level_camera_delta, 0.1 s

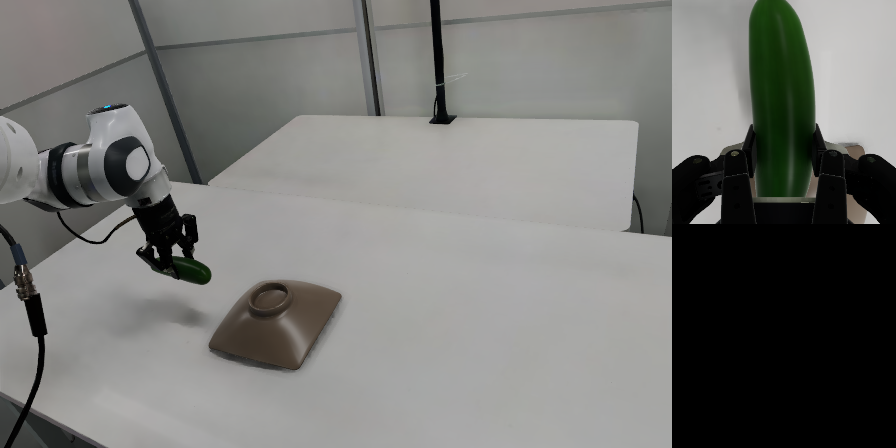R -426 565 813, 3 100 0, 53 -2 85, 43. Camera 677, -10 53 84, 98 18 0

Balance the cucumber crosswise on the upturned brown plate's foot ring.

R539487478499499504460
